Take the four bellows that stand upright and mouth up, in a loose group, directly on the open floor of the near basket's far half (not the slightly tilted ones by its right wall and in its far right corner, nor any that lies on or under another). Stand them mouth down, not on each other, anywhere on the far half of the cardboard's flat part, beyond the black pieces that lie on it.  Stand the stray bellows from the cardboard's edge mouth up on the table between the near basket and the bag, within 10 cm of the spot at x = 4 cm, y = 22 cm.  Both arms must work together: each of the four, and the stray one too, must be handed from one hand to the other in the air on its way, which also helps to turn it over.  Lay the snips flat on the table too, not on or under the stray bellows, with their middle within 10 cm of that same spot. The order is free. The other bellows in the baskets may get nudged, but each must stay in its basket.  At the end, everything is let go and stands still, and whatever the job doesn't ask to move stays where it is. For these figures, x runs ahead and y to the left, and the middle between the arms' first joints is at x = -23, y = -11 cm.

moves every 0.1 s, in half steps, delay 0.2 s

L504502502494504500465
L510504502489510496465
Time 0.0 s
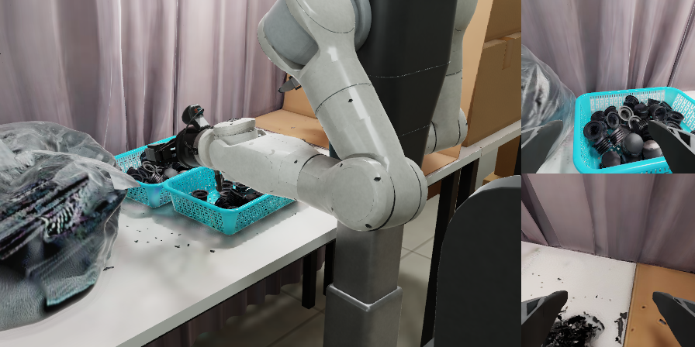C523 R520615670428557539546499589083e595611581 L452617564441527576579500561083e540591455

L513504512478520495477
L515504521469528495495
L516502525466534494500
L518502524465534493500
L523502517464534491500
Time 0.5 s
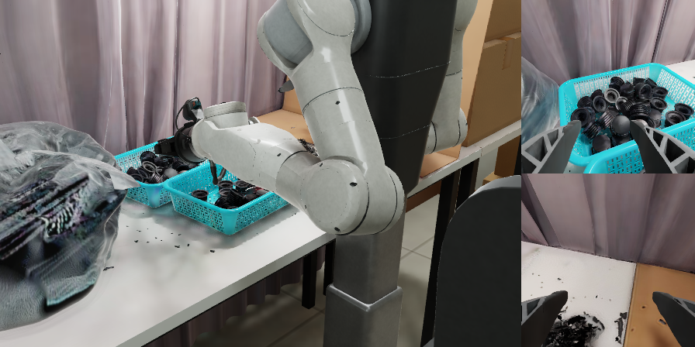C523 R520615670428557539546499589083e595611581 L456620567459548578590506543048e527592453

L532504512464534491500
L541506505465534493500
L547508499464534491500
L552514490462536493500e281348492
L560526475454538492500e291330523
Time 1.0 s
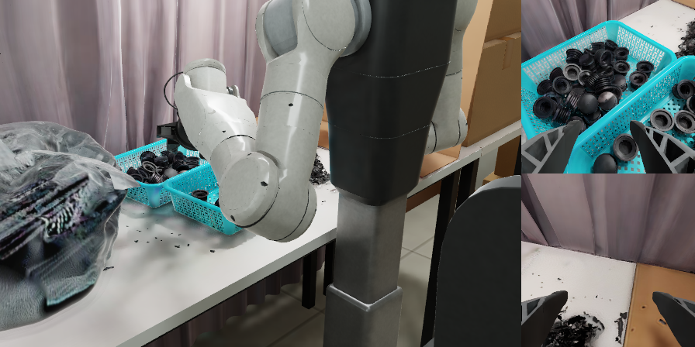C523 R520615670428557539546499589083e595611581 L466622570487573567599507513048e495587455

L552534466454536495500e337354547
L537536463459530498500e391394557
L520534477475518498500e441446542
L508532488486508499500e472480526
L497516497
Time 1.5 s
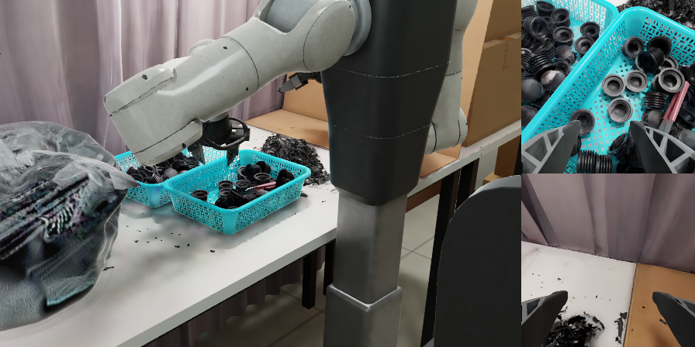C523 R520615670428557539546499589083e595611581 L479629565507590544599500485048e463564460

L498504501
hold
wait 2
L509510508
L517520514
L525540520
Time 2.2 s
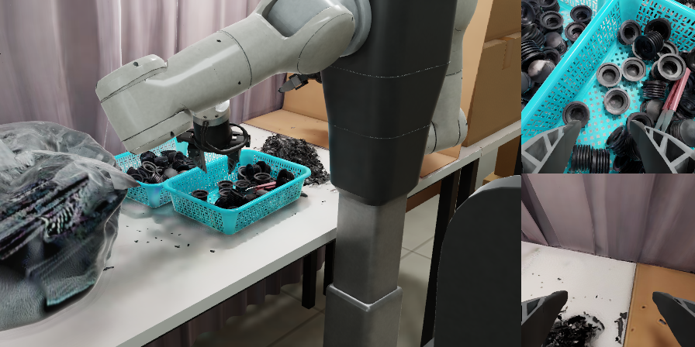C523 R520615670428557539546499589083e595611581 L479632566506590542599500485048e461564463

L523554527
R499498498498498504466e478504490 L518556524e491528539
R495496497498498507466e471504488 L508552519e487512534
R488492495496496520478 L497538518
R484490490494490526500 L500532516
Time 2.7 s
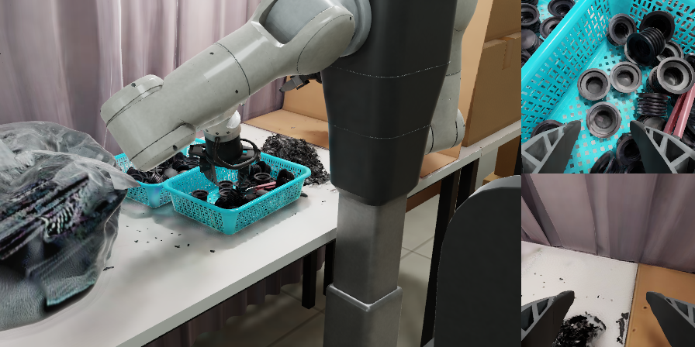C523 R519615670426556537545501589053e592611580 L484643571507591542599499484048e460571470

R485490489490490532500 L502520512
R482486489490488535500 L502514506
R481488487489488536500 L501506504500500500492e485486513
R481488490490488538500 L501502502500500500492e482480513
R480488488489488536500 L496498501500500503460
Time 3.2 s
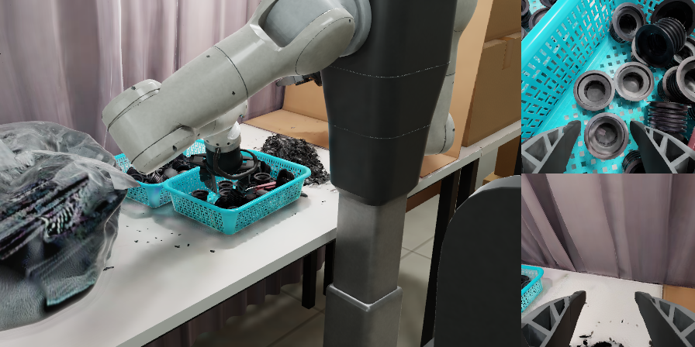C523 R514611666409534525532519593049e586612577 L484649574508591542599499484045e459573473

R480488486487488534500 L499500498498500501460
R479484481484486534500 L499484493500502500464
R479484478482484534500e506500510 L498470486500502500464
R479480473476484528500e516500513 L497434481506502498464e491444468
R479488466473482521500 L497404479512502495490e495426451
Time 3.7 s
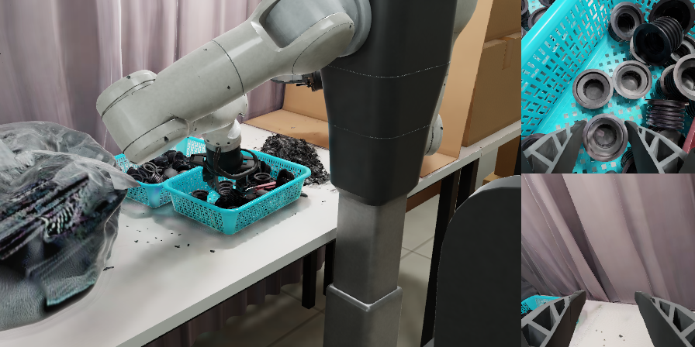C523 R509605661401504510511537592049e582612577 L483646572507591541599500484037e458567472

R479480460470480517500 L501402510529506491490
R481478459468480514500 L509412542542512485490
R481476456467480507500e524500506 L507428552545512482490
R482476455466480503500e532500507 L505436556547510484490
R487484451466478497500 L503444556545510482490
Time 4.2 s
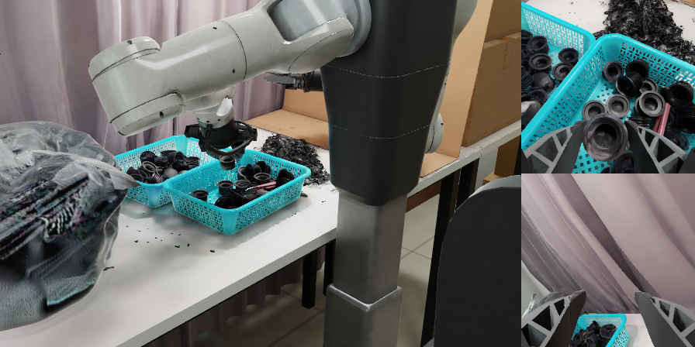C523 R504600652401490495490562578049e583611579 L485624577520574564597494476037e458556463

R485480452466478494500 L505448556545510482490
R488478452468480493500 L501448557545510482490
R490474454468480493500e633476557 L507448557547512481490
R490490442461474486500e656458578 L504450557545510482490
R487492429456470482500e635446585 L504450557544510481490
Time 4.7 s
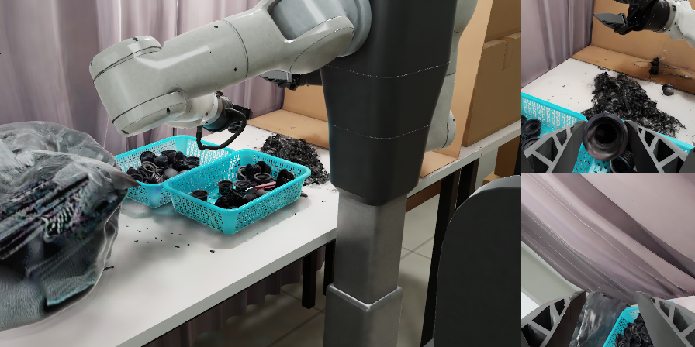C523 R501593643402488483480580557049e594610584 L487608592538536585592492463037e459558464

R486492425453468479500e610442583 L504448557545510482490
R486492425452468481500e585442578 L502450558545510482490
R488490431456470482500e557448567 L502450558546510480490e506576563
R491490440463472484500e535458554 L501448560546510480490e514580572
R492490457475480490500 L499456551540508482490
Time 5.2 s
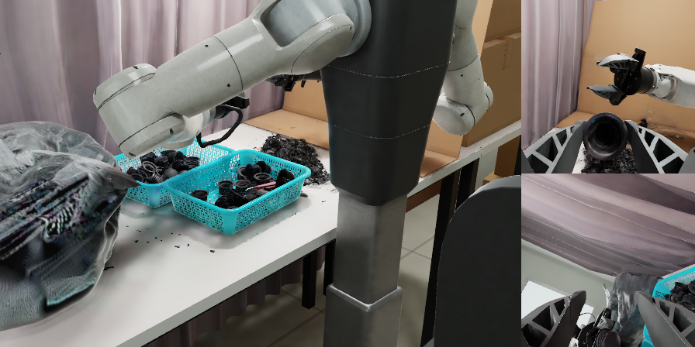C523 R499589629407489466481596522049e615601599 L490594607550491586586495450037e458571476

R493490467482486491500 L498462544535506486490
R496494477488490495500e519468534 L498476531523504491490
R498496486493494498500e521464537 L497486521513502494490
R499502493 L493492511506500498490
R499502496 L495494504
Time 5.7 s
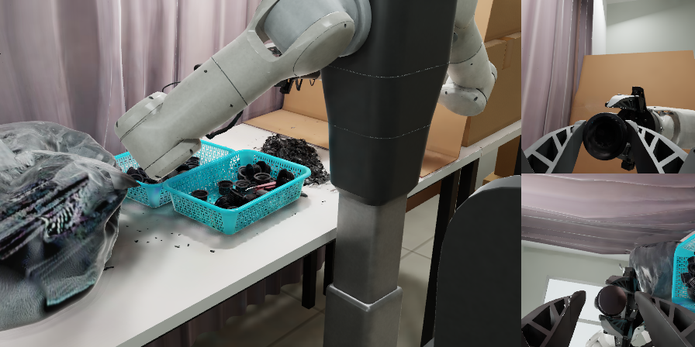C523 R497586622410488457485599504049e619594607 L491586616553464577583500444037e460583490

L497496500
L498496501
L498496501
L498496501
L498496501
L498496501
L498496501
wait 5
R487498490
R473496484
R468496478e492486525
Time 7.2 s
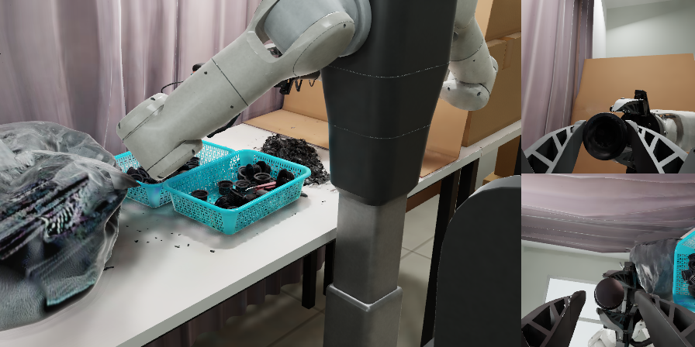C523 R496586621410488457485599504049e620591610 L490585617552463577583500444037e461584491

R468494478e495480531
R477498480
R486500486
R493502495500500500487e501484517
R496502498500500500487e505478522
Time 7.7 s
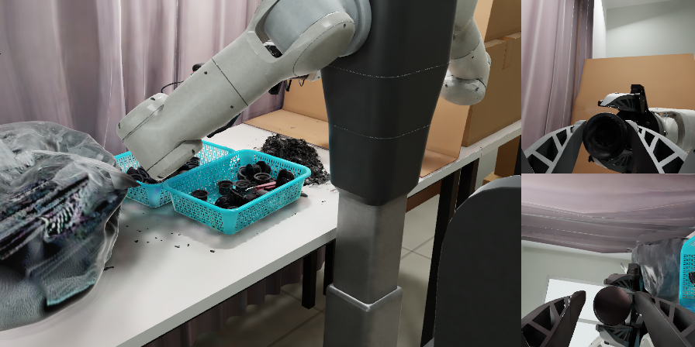C523 R490585617411488457485599504049e618589614 L490585617552463577583500444037e461584491

R500502500500498497460
R500500500499500498462
R500498500500500500469 L500504500498500501514
R500500500500500500469e503484513 L499504498498500501511
R516504510502500499469e516472518 L490512485498500501510
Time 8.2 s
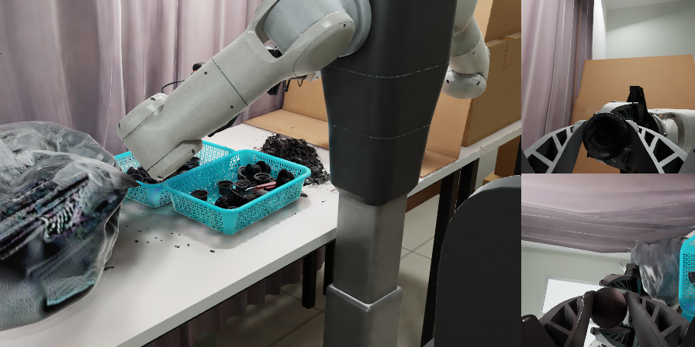C523 R489586617410489457486599503031e620586617 L490584617552462576583500444037e460583490

R531510521503500497490 L481516472
R535536557518502484490 L473542452483502511500
R537558589533504474490 L472562440468502524500
R531564613542504469490 L482564442462504532500
R525566615542504466490e488452542 L494558453460506534500
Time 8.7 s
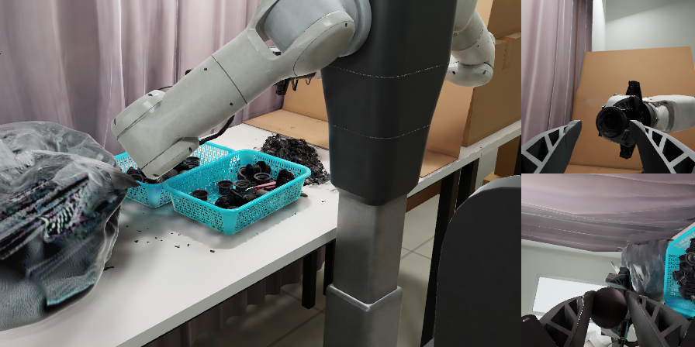C523 R496592626410502457495599516031e622579621 L485593608555477580582501443047e459578484

R519566618544506465490e481454542 L496554459458506534500
R518568614544506465490 L496554461458506534500
R515568610544506465490 L497552463460506534500e498470476
R515566610544504465490 L496554461460506534500e499478483
R515564610542504466490e459482529 L498552460459506532500
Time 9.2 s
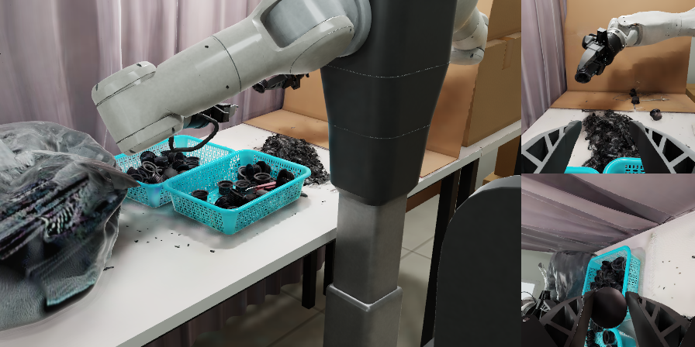C523 R502610655416545470525582552031e617571629 L482608597559526577579503439047e456566474

R515564613542506466490e458478528 L497552463459506532500
R518566614544506465490 L497554463460506534500
R515564610544504465490 L498554460459508535500
R514564609544504465490 L499552462458508534500
R515564610542504466490 L499550464459506532500
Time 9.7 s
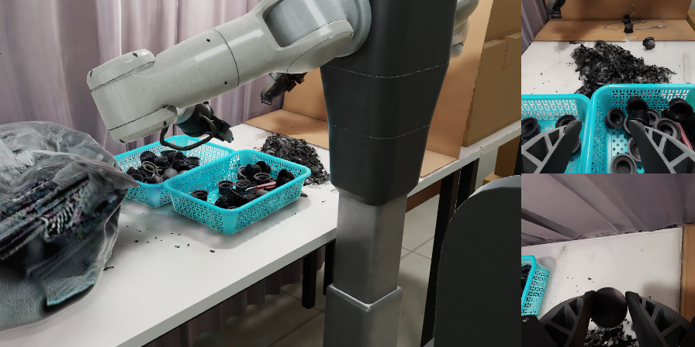C523 R506628683435576497547543577031e606569635 L480624587547569556575503434047e454562474

R515558598538504470490 L502558472464506528500
R514552588535504473490 L507564478470506523500
R509538560524504479490 L508554488482504513500e500524531
R507526536515504487490e472490508 L507538499494500505500
R506510519506502495490e490488506 L506520500
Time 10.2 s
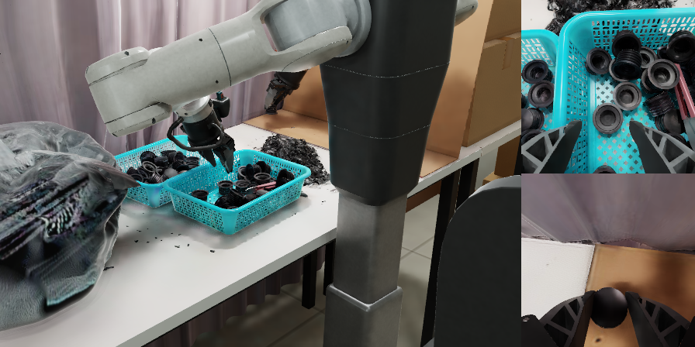C523 R510641705456586525556504583031e594569637 L480638581530590531571500430047e452564483

R508504509 L502506499
R504500505
hold
hold
hold
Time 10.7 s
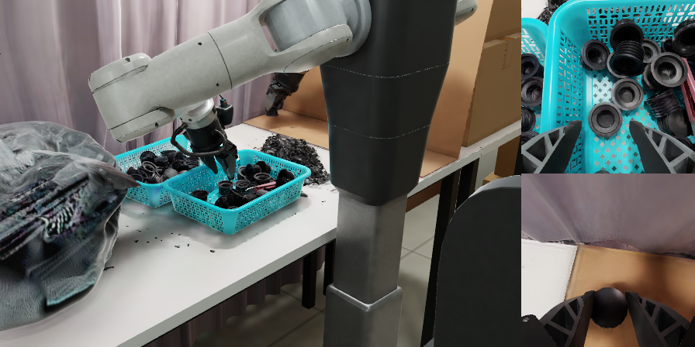C523 R510643708458587528556501583031e591569638 L481640581529591531572500431047e452567485

R500514500 L504516502
R500528500 L508530506
R502534499 L516538510
R504532499 L515538511
R503522500 L511528507
R502516499 L508518503
R500508500502500499514 L504508502500502500493
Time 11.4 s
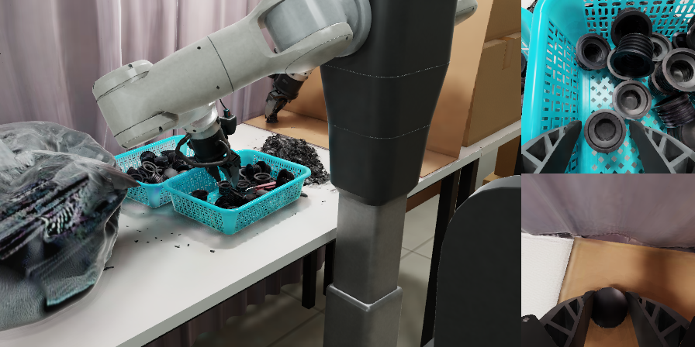C523 R510649708459587528556501583031e589570637 L483647583529591531572500431047e453570487

R502504499502500499508 L506502500500502500493
R502502499500500500517 L503500500500500500460
R502502499500500500509 L503500500500500500460
R507486496500500500506 L497484497500500500464
R515470493e535480507 L494470492500502500464
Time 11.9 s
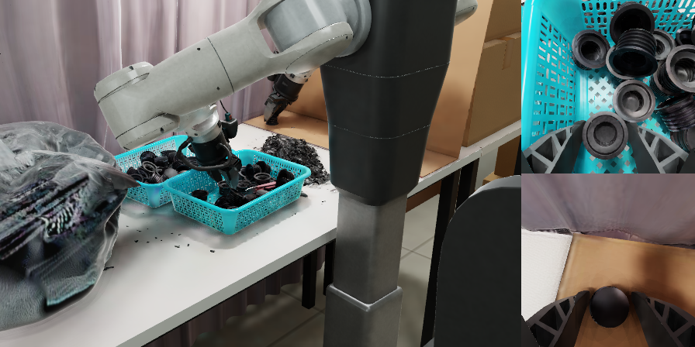C523 R510650708459587528556500583047e591570637 L483648583529591530572500431037e453569487

R518440469492500506500e563470506 L484434487505500496464
R519422445486498512500 L479408484508500494490
R502416422474496522500 L487404509523498483490
R489424404463494531500 L504412533536496472490
R482432402460496534500 L510430539539494469490
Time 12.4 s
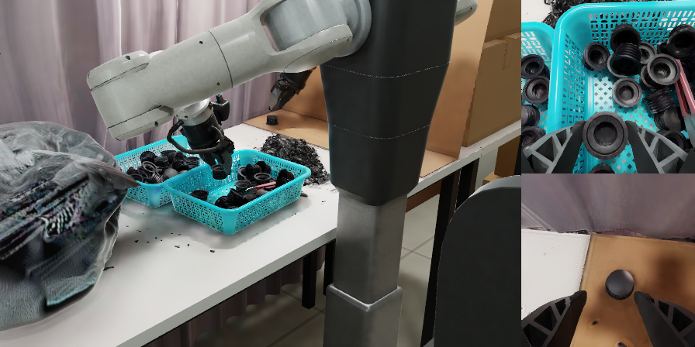C523 R513635697451585518556515582048e603565637 L480632582535586537572501431037e453564481

R485438405461496531500 L512438542539496469490
R479442402461496531500 L514444544538496468490
R482442405459496532500 L511446543538494468490
R481444403459496532500e533480490 L511448543538494468490
R482446408461496531500e531480490 L512448545538494468490
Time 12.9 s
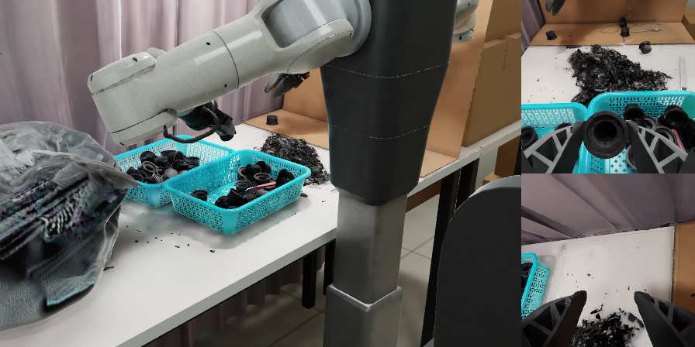C523 R508618672427567486541559569048e615561635 L483615593554554565575503434037e455565474

R484448404461494531500 L513446546538494468490
R482448402459496532500 L512446545538494468490
R482448402458496531500 L512446545538494468490e519556523
R482446402459496529500 L512448545538494468490e523564530
R482446405461496531500 L512448545540494466490
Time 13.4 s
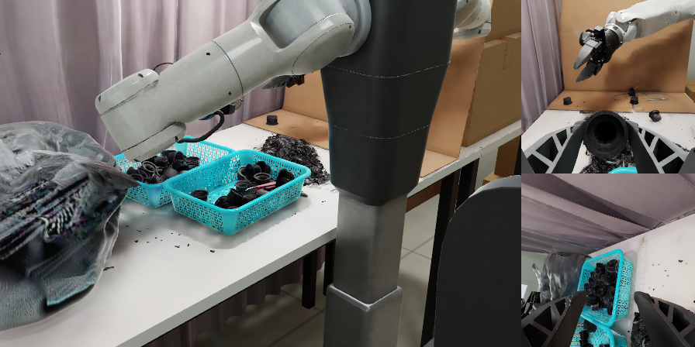C523 R502602648412533464516589542048e621558632 L487600605560511579579503439037e458573477

R484448401459494532500 L511448543538494468490
R484456411462494527500 L510454539533496471490
R485462421467496523500 L507460533529496475490
R491472447477498517500 L504474523520498483490
R496484464485498510500 L503484513512498490490
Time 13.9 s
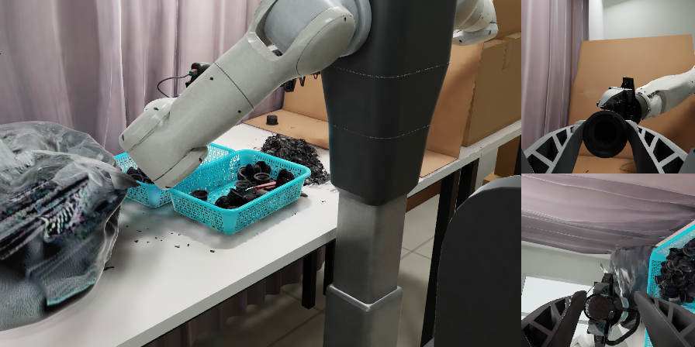C523 R498589626410495457490599510048e623561630 L490587615554469578582501443037e464586486

R497492484493500504500 L498492507506498495490
R498498491
hold
hold
hold
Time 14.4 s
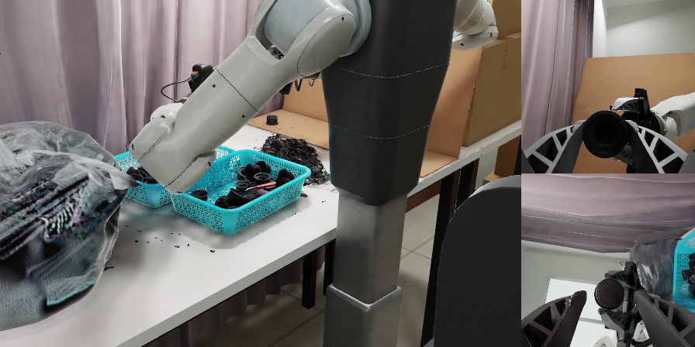C523 R497586622411488457486599503048e623563630 L490585617552463577583500444037e466589490

hold
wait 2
R488498492
R474496485
R468490478
R468490478
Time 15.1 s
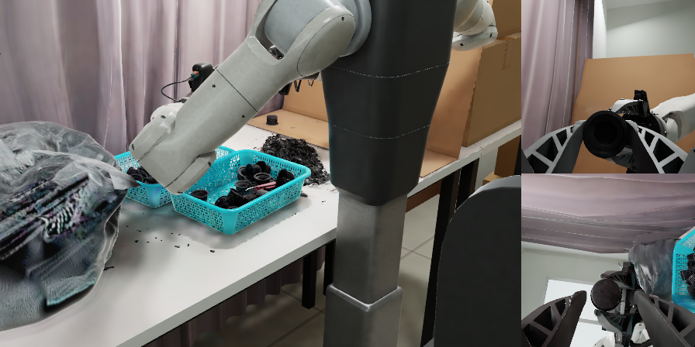C523 R495587620410489457487599503048e622564630 L490585617552463577583500444037e466590490

R474492482
R482494489
R493496495501500502488
R499498498501500502488
R500498500500498500460
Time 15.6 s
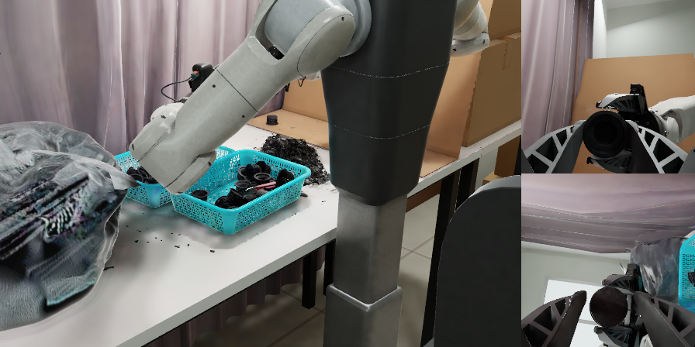C523 R489585617410489457486599503044e619567631 L490585617552463577583500444037e466590490

R500498500500498500463
R500498500500500500469 L500502500500500500514
R500498500501500502469 L499502498500500500511
R512500508501500502469 L491508487498500501510
R526504518 L482512473
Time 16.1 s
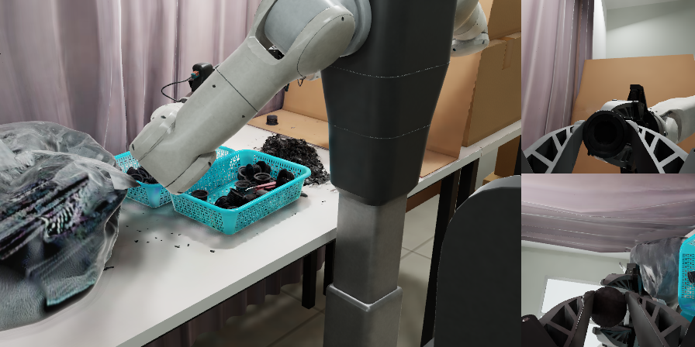C523 R489585617411489457486599504031e620566631 L490585617552462577583500444046e465588488

R539528548514502488490 L471534451483494504500
R544546573526502478490 L465552435467488507500
R539554593536504472490 L473556434458484512500
R534558595541506471490 L485552442455484512500
R529558596541506471490 L490548445454486510500
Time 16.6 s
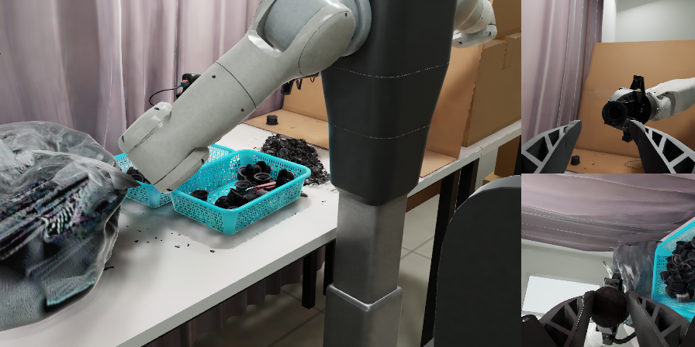C523 R498594629410508457499598520031e623561631 L482595605546482587587493452047e464580475

R528558594541504471490 L491548447452486512500
R525556594541504471490 L494546450454484513500
R525554594541504471490 L494546450454484513500
R523554591541504471490 L494548450452484512500
R523554591539506469490 L493548451454484510500
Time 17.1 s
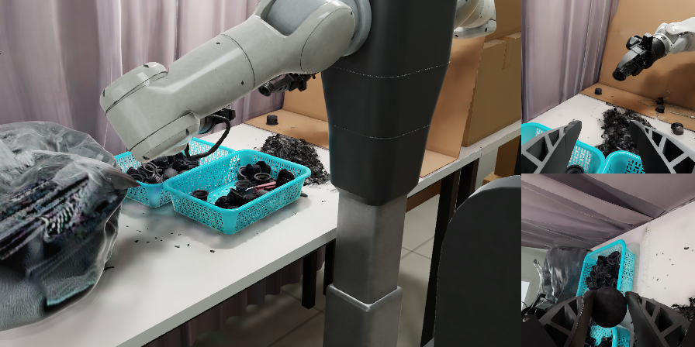C523 R506611652417547470526580553031e622557632 L478609591531526591595487471047e462562460

R524556590538504470490 L491544452455486512500
R526556589538504470490 L490544451454484513500
R526558589539504469490 L488542452454484513500
R524558587539504469490 L488542452455484512500
R524558587538504470490 L487542454455484512500
